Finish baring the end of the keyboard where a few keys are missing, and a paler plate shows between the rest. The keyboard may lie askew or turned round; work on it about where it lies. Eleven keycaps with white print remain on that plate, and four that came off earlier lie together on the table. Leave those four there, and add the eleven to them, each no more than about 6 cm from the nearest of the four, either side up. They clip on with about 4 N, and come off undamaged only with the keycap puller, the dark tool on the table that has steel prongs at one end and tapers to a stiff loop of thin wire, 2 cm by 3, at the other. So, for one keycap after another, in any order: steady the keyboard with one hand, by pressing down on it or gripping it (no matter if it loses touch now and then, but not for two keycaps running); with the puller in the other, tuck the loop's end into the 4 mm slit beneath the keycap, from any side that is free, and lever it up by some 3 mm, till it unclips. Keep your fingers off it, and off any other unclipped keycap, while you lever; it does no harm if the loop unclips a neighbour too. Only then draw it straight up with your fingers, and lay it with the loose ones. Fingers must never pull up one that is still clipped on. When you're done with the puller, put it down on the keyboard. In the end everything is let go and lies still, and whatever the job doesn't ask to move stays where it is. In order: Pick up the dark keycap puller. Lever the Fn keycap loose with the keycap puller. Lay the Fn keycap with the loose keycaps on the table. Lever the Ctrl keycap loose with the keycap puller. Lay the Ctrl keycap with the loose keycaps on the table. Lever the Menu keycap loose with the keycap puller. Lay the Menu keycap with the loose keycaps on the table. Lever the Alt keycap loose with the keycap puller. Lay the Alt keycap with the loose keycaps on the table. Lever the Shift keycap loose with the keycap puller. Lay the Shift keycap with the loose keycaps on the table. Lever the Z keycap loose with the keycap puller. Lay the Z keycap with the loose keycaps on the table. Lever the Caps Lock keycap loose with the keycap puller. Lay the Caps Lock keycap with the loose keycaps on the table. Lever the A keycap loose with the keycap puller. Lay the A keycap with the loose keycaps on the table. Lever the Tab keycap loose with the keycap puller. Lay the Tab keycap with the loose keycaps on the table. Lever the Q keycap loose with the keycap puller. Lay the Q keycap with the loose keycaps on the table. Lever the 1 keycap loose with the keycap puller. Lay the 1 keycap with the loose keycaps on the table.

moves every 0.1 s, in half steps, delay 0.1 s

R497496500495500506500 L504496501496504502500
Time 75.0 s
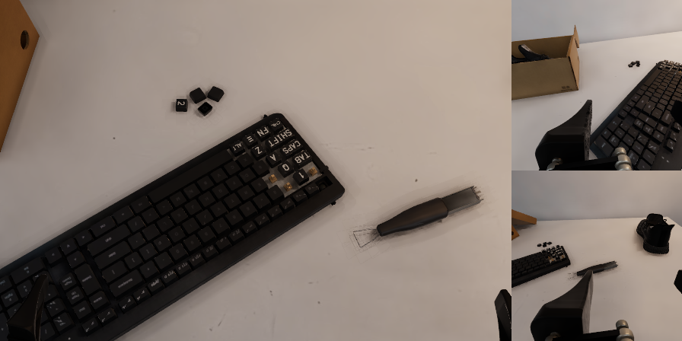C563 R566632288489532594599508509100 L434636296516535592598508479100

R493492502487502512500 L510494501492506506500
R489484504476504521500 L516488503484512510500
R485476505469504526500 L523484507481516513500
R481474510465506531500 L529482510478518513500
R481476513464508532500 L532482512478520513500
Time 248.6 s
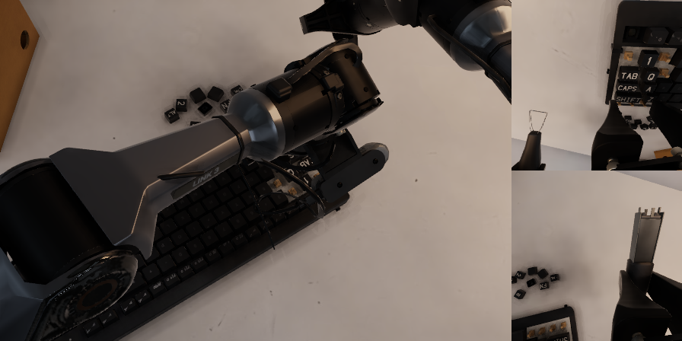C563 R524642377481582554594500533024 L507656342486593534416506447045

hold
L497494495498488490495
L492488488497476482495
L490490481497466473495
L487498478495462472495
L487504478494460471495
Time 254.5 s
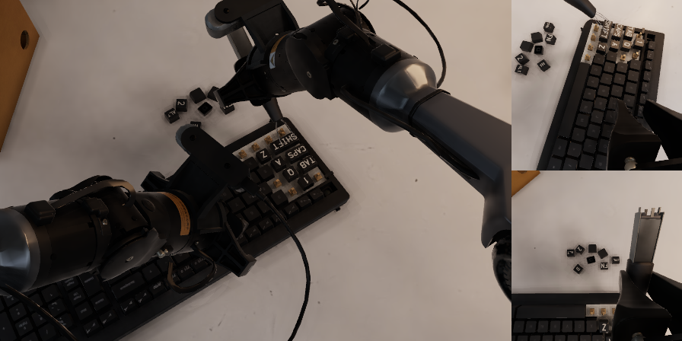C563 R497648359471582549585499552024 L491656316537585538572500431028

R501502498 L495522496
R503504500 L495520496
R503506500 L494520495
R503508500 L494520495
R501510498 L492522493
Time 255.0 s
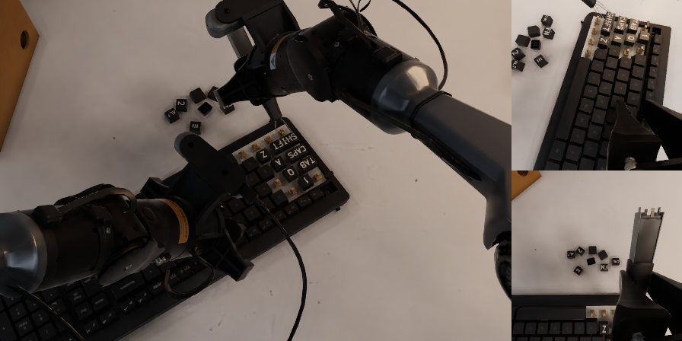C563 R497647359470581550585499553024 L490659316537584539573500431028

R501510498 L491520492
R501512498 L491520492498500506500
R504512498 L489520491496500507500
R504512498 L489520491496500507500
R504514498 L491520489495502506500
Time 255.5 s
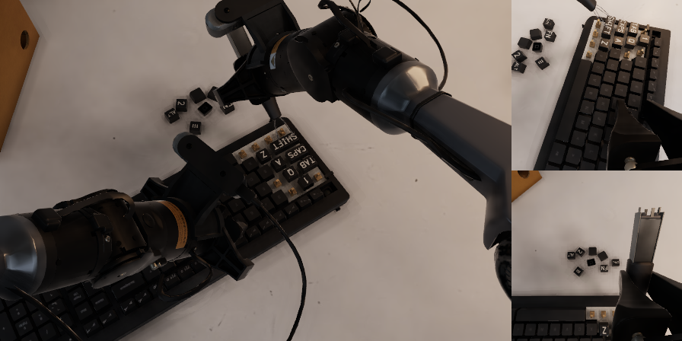C563 R497647360470581550585499553024 L491659317539583541573500432028

R503514497 L491520489495502506500
R503512497 L491520489495502506500
R503512497 L491518489495500506500
R503512497 L491516489495500506500
R503512497 L492516491495500506500
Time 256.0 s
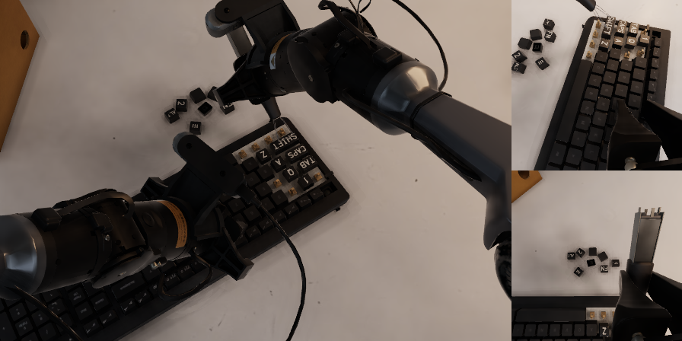C563 R497647360469581551585499553024 L491659317539583541573500431027

R503512497 L492516491495500506500
R503510497 L492516491495500506500
R503510497 L492516491496500505500
R503510497 L492516491496500505500
R503510497 L492516491496500505500
R501510496 L491516489495500506500
R501510496 L491516489495500506500
R503510497 L491516489496500507500
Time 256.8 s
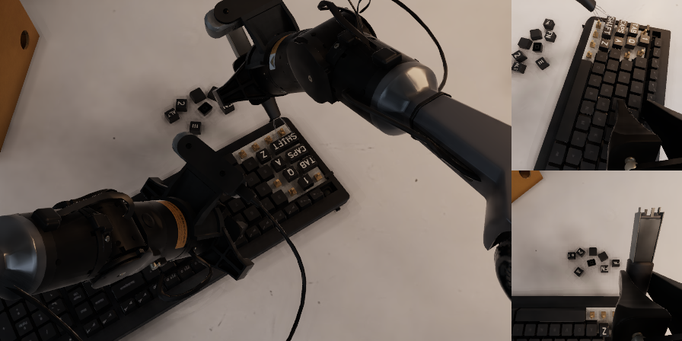C563 R497647360469581551585499553024 L491659317539583541573500432027

R503510497 L492516491495500506500
R503510497 L494514492496500505500
R503510497 L494514492496502505500
R503510497 L494514492496502505500
R503508497 L492514491496502505500
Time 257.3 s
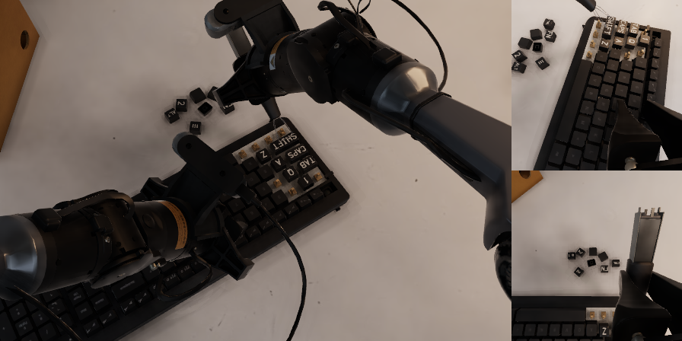C563 R497647360469580551585499553024 L491659317539583541573500432027

R503508497 L492514491498502506500
R501508496 L492514491498502506500
R501508496 L492516491495500506500
R503508497 L492516491495500506500
R503508497 L492514491496500505500
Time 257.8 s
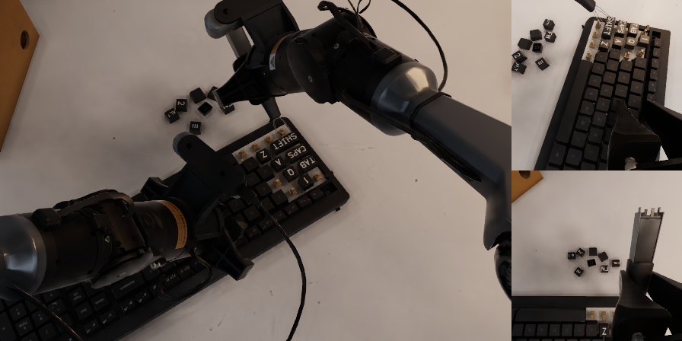C563 R497647360469580551585499553024 L491659317539583541573500431027

R503508497 L492514491496500505500
R501504496 L494514492496500505500
R504500495 L492514491496500505500
R505498494 L492514491496500505500
R507498492 L492514491496500505500
R505500491 L492516491496500507500
R505502491 L492516491496502507500
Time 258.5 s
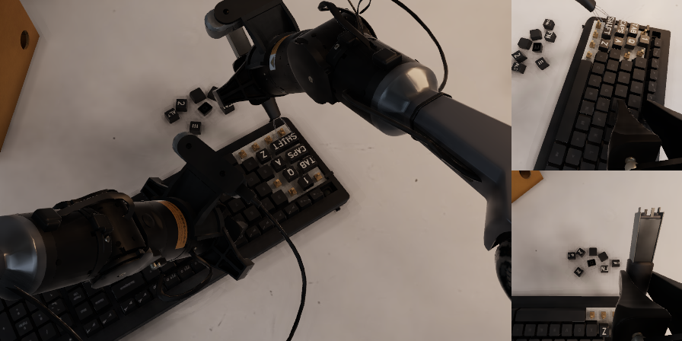C563 R497647360469580551585499553024 L491659317539583541573500432027

R505506491 L492514491496500505500
R505510491 L492514491496502505500
R506512490 L492514491496502505500
R506514490494500498490 L492514491495502506500
R506516490494500498490 L492514491495502506500
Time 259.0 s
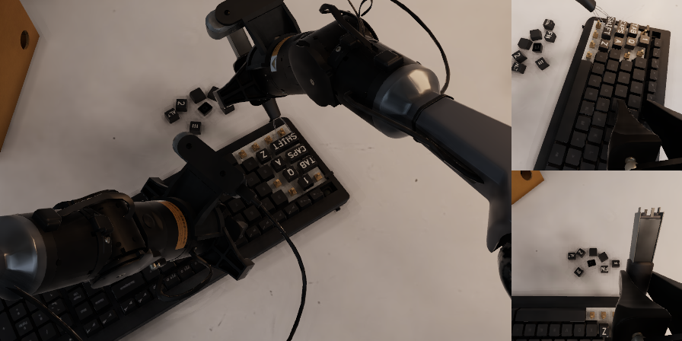C563 R497647360469580552585499553024 L491659317539582541573500432027

R506518490493500496490 L492514491498500506500
R506516490493500496490 L492514491498500506500
R506516490493500496490 L492514491496500505500
R506516490493500496490 L492514491496502505500
R506516490494500498490 L492514491496502505500
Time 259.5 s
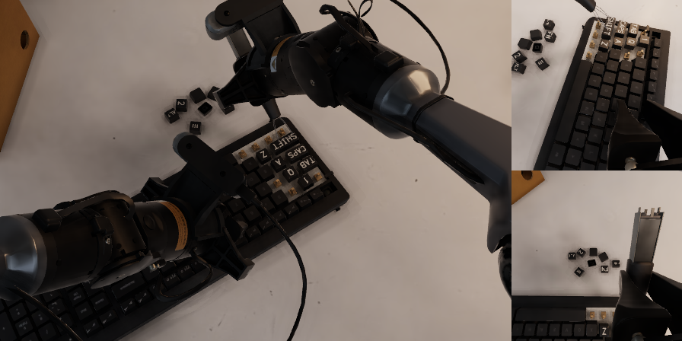C563 R497647359468580552584499554024 L491659317539582541573500432027

R505514491494500498490 L492514491495502506500
R507514492494500498490 L491514492496500507500
R505514494 L492514491496500507500
R507514492494502498490 L492514491498500506500
R507514492494502498490 L492514491496500505500
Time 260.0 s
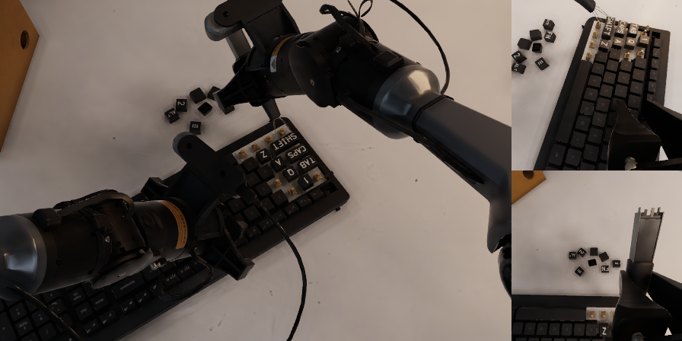C563 R497647359468580551584498554024 L491659317539582541573500432027

R507514492494502498490 L492514491495500506500
R505512494 L492514491495502506500
R505514494 L491514492496502505500
R505512494 L491514492498502506500
R505512494 L492514491498502506500
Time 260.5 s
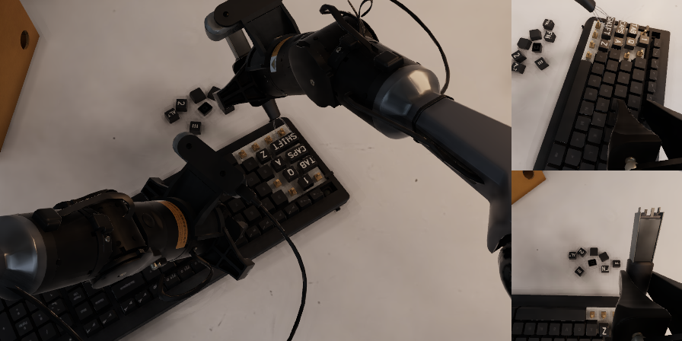C563 R497647359468580551584498554024 L491659317539582541573499432027

R505512494 L491514492495500506500
R505514494 L491514492495500506500
R505512494 L491514492495500506500
R505512494 L491514492496500505500
R505512494 L491514492498500506500
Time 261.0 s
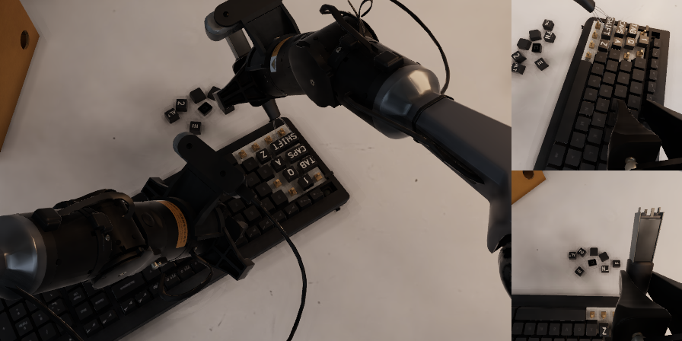C563 R497647359468580551584498554024 L491659317539582541573499431027

R505512494 L491514492498500506500
R504504495 L491514492495500506500
R501498498496502499490 L491514492495500506500
R501492498 L491514492495502506500
R501486498500502500490 L491514492496500507500
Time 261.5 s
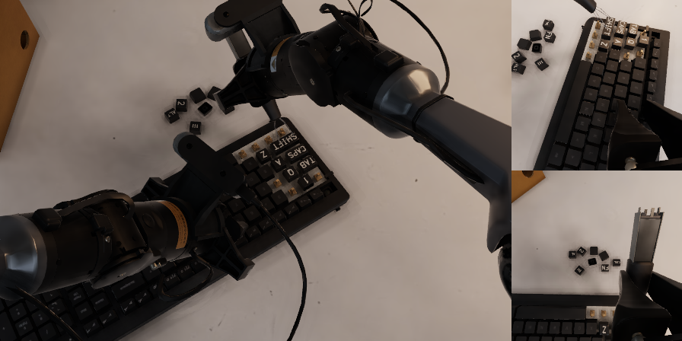C563 R497647359469580551584498554024 L491659317539582541573499431027

R501486498 L492514491496500507500
R501486498 L491514492498500506500
R500490500 L491514492496500505500
R499492502 L491514492495500506500
R499494504503500503490 L491514492495500506500
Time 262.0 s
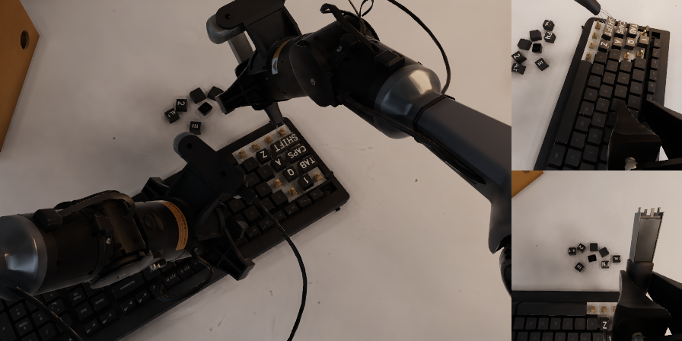C563 R498648358470582549584499554024 L491659317539582541573500431027

R499498504 L491514492495500506500
R497502503 L491514492498500506500
R499506504500500500490 L491514492498502506500
R499508504 L491514492495500506500
R500514503 L491514492495500506500
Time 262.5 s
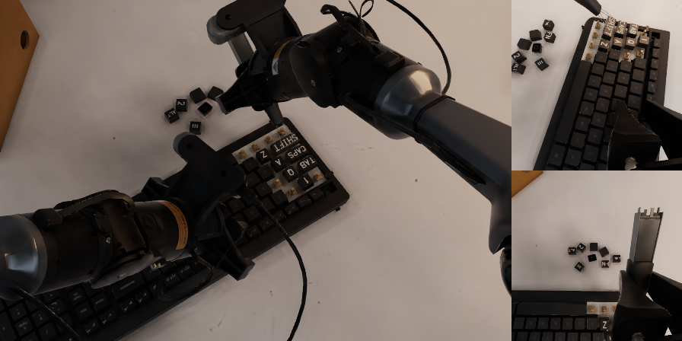C563 R498648358470581549584499554024 L491659317539582541573500431027

R500514503 L491514492495502506500
R499514502 L491514492496500507500
R500514503 L491514492498500506500
R499512504 L491514492498500506500
R499510504 L491514492496500507500
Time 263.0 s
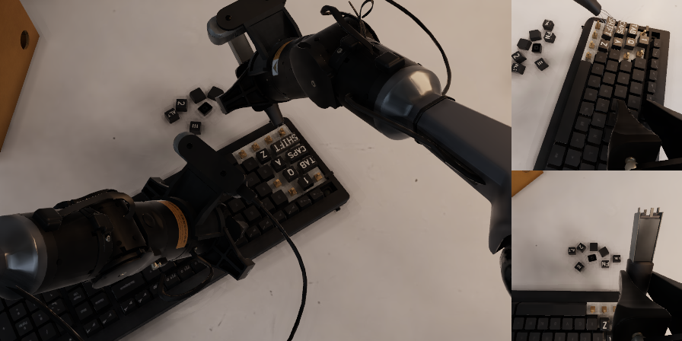C563 R498648358469581549584499554024 L491659317539582541573499431027

R500510503 L491514492495500506500
R500512503 L491514492496500505500
R498502506 L491514492496500505500
R498502506 L491514492495500506500
R498502506 L489514491495500506500
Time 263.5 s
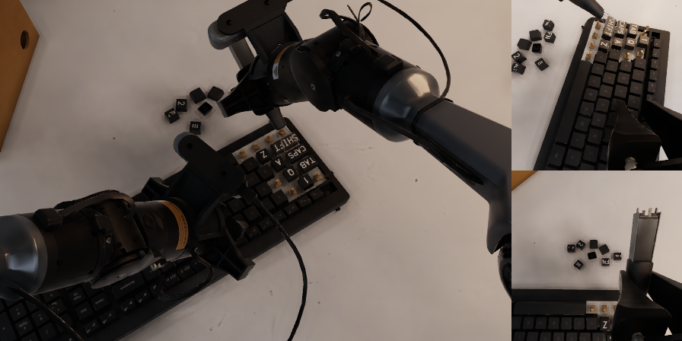C563 R498650357470582549584499554024 L491659317539582541573500431027

R498502506 L491514492496502507500
R498502506 L491514492496502507500
R499502504 L491514492498500506500
R499502504 L491514492498500506500
R499502504 L491514492495500506500
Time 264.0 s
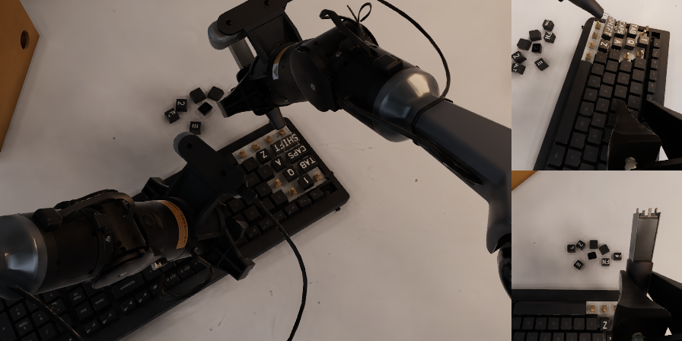C563 R498650357470582549584499554024 L491659317539582541573500431027

R499502504 L489514491495500506500
R499502504 L489514491495502506500
R499502504 L491514492496502507500
R499502504 L491514492496502507500
R499502504 L489514491498500506500
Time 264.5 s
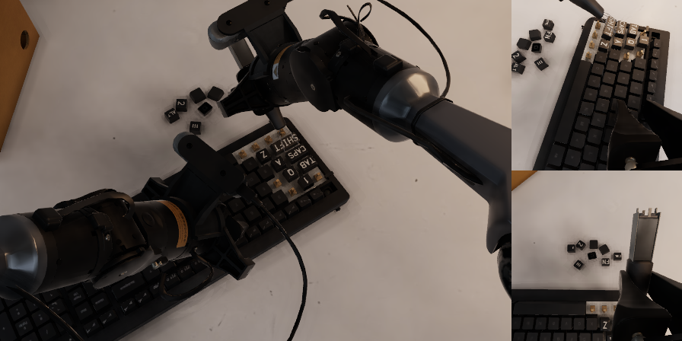C563 R498650357470582549584499554024 L491659317539582541573499432027

R499502504 L489514491496500507500
R499502504 L491514492496500507500
R499502504 L489514491495500506500
R499502504 L489514491495500506500
R499502504 L489514491495500506500
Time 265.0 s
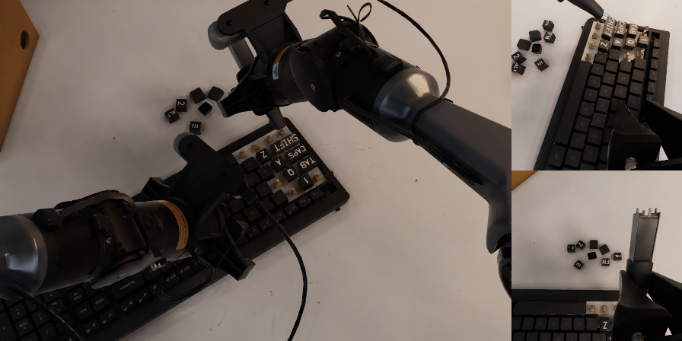C563 R498650357470582549584499554024 L491659317539582541573500431027

R499502504 L489514491496500507500
R499502504 L491514492496500507500
R499502504 L491514492496500507500
R499502504 L489514491496500507500
R499502504 L489514491495500506500
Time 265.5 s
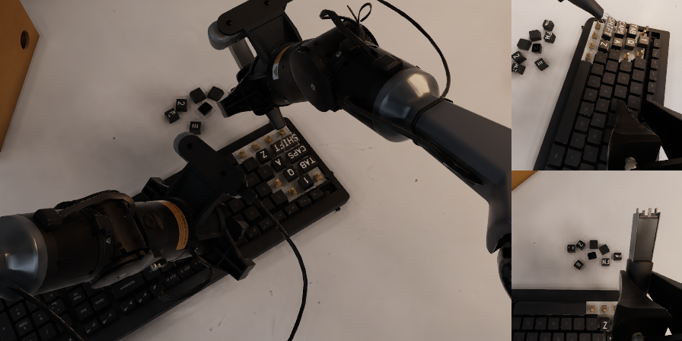C563 R498650357470582549584499554024 L491659317539582541573500431027

R499502504 L489514491495500506500
R499502504 L489514491496502507500
R499502504 L489514491496502507500
R499502504 L491514492496500507500
R499502504 L491514492496500507500
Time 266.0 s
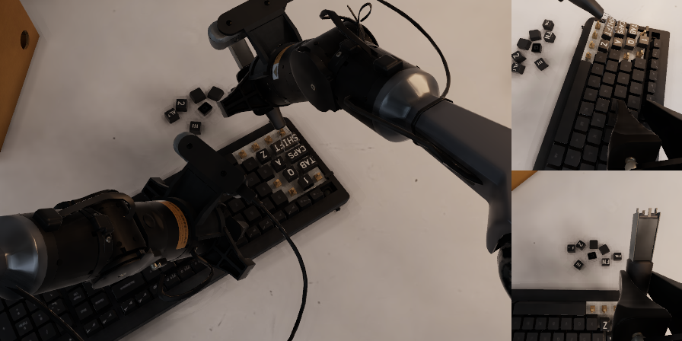C563 R498650357470582549584499554024 L491659317539582541573499432027

R499494504 L489514491495500506500
R499488504 L489514491495500506500
R498480506503500503490 L489514491496502507500
R496472507 L489514491496502507500
R494472510505500504490 L491514492496500507500
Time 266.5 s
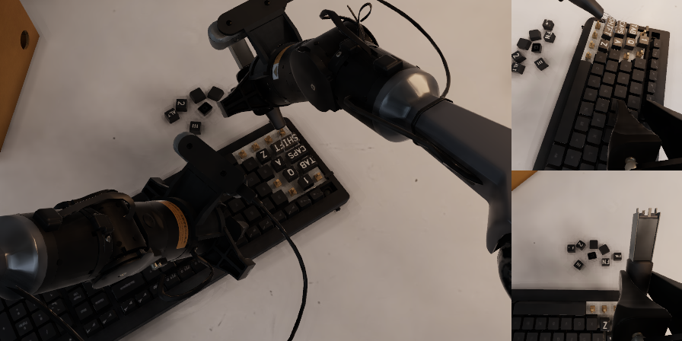C563 R498650357470582549584499554024 L491659317539582541573499432027

R492470515505500504490 L491514492496500507500
R488472519506500502490 L489514491496500507500
R486472525506500502490 L489514491496500507500
R485472526507502504490 L489514491495502506500
R483474528508502507490 L491514492495500506500
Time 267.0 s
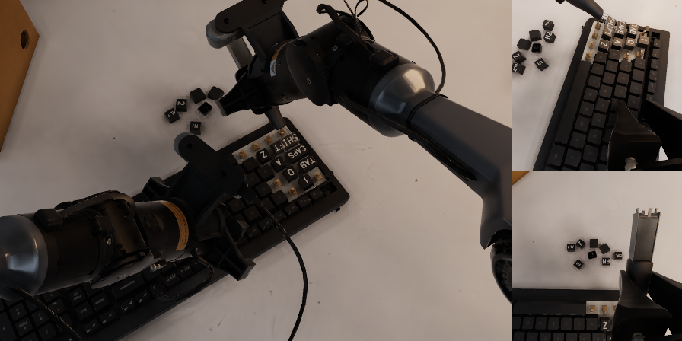C563 R498650358471584546584499554024 L491659317539582541573500431027

R482476529510500506490 L489514491496502507500
R482474529510500506490 L489514491496500507500
R483472528512500508490 L489514491496500507500
R483470528513502509490 L489514491496500507500
R483470528513502509490 L489514491495500506500
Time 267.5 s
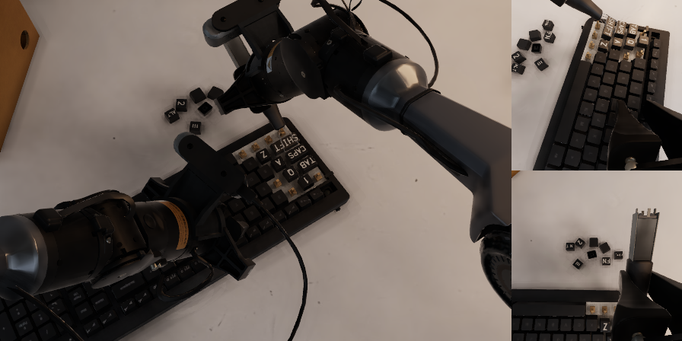C563 R498651358472585544584499554024 L491659317539582541573500431027

R483468528513500509490 L489514491495500506500
R485468526513500509490 L489514491496502507500
R485468526513500509490 L491514492496502507500
R485468526513500509490 L491514492496500507500
R486468525513500509490 L489514491496500507500
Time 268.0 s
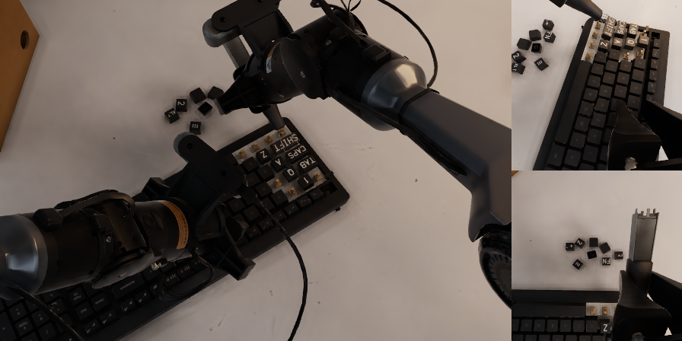C563 R497652358473585544584499554024 L491659317539582541573499432027

R487468523513500509490 L489514491496500505500
R486468522513500509490 L489514491496500505500
R487468521512500508490 L489514491495500506500
R490472518510500506490 L489514491496500507500
R496480507506500502490 L491514492496502507500
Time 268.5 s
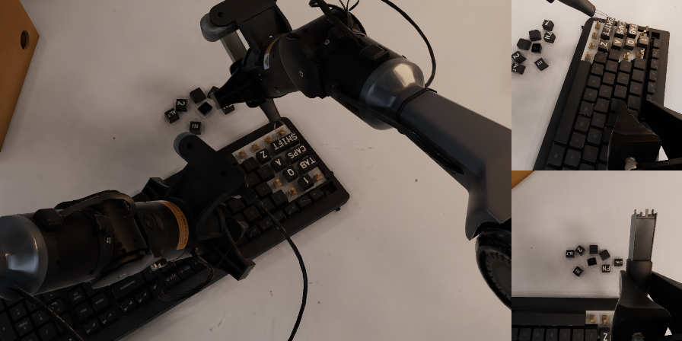C563 R496651361470582548584499554024 L491659317539582541573499431027

R501484496 L489514491495500506500
R502488494 L489514491495500506500
R502488494 L489514491496502507500
R502488494 L489514491496500507500
R501488496 L489514491496500507500
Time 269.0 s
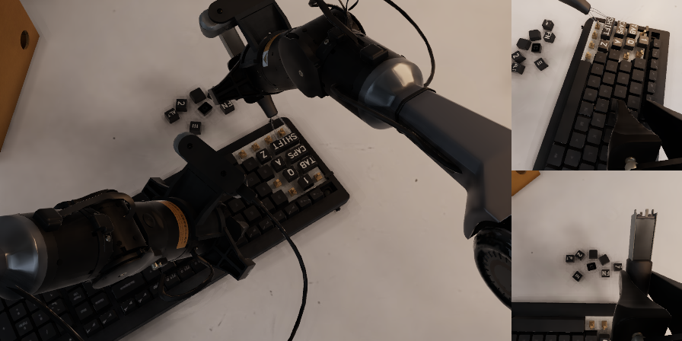C563 R495650362469582549584499554024 L491659317539582541573499431027

R500490497 L489514491496500507500
R500494500 L489514491496500507500
R500500500 L489514491495500506500
L489514491495500506500
L489514491496502507500
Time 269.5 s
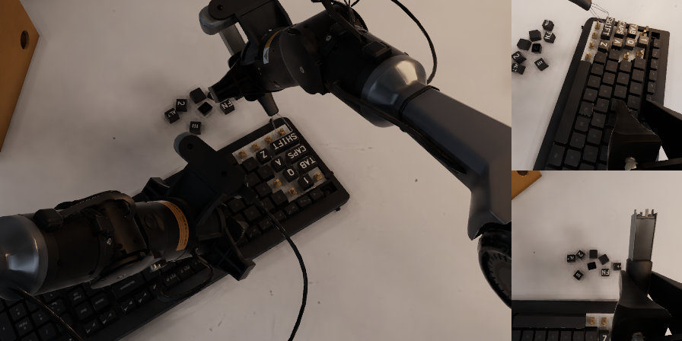C563 R496649362470582549584499554024 L491659317539582541573499431027

L489514491496502507500
L489514491496500507500
L491514492498500506500
R500496500506502505490 L489514491496500505500
R500490500513502509490 L489514491495500506500
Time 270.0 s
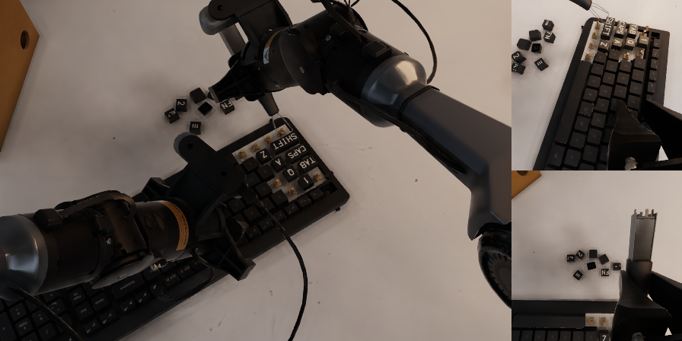C563 R496649362470582549584499554024 L491659317539582541573499432027

R499486502521502513490 L489514491495502506500
R499486504524502516490 L489514491496502507500
R499494504516500512490 L489514491496502507500
R497502503508500507490 L491514492496500507500
R499504502 L489514491496500507500
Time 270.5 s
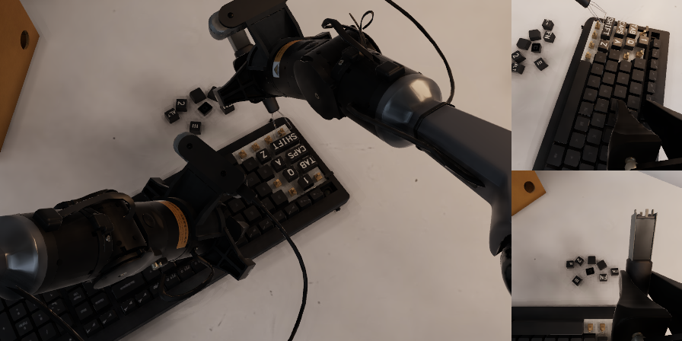C563 R496647362465574558585499553024 L491659317539582541573499431027

R498504499 L489514491496500507500
R498504499 L489514491496500507500
R498504499 L489514491496500507500
R498504499 L489514491495500506500
R498504499 L489514491495500506500
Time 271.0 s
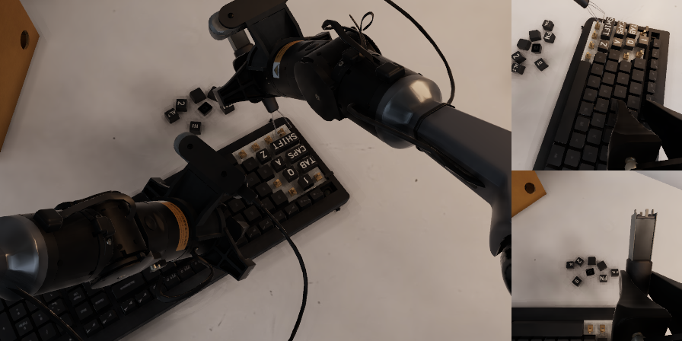C563 R496647362465573558585499553024 L491659317539582541573500431027

R500504500 L489514491496502507500
L489514491496502507500
L489514491496502507500
L489514491496502507500
L489514491496502507500
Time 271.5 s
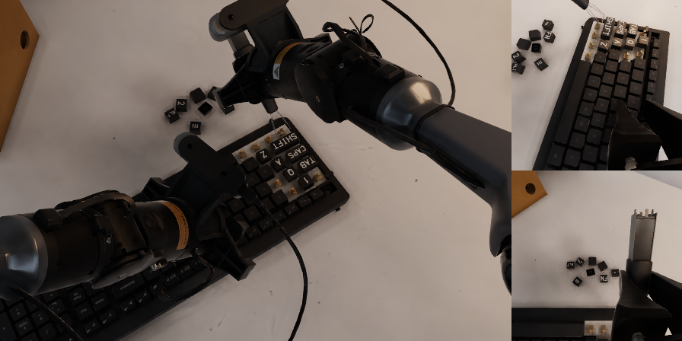C563 R496647362464573558585499553024 L491659317539582541573499431027

L489514491496500507500
L489514491496500507500
R500508500 L489514491495500506500
R500516500 L489514491495500506500
R500522500 L488514492496500507500
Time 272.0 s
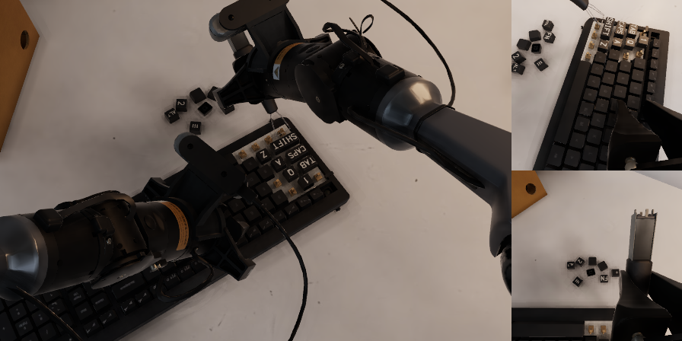C563 R496647362464573559585499553024 L491659317539582541573499431027

R499524502 L489514491496500507500
R502524501 L489514491496500507500
R502522501 L489514491496500507500
R501520498 L489514491495500506500
R501518498 L488514492495500506500
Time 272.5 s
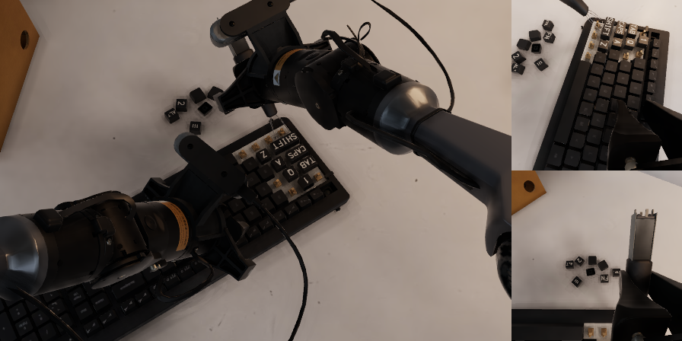C563 R496649362464572559585499553024 L491659317539582541573500431027

R503516497 L489514491496502507500
R504514495 L489514491496502507500
R505512494 L488514492496500507500
R504510493 L488514492496500507500
R502506494 L491514492498500506500
